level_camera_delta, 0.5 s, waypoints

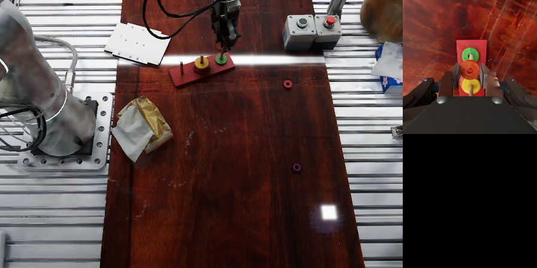R 52 760 570, 0 100 0, 36 0 -93, 30. Camera 847, 0 93 38, 100 0 0

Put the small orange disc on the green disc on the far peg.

R503502498500500500470
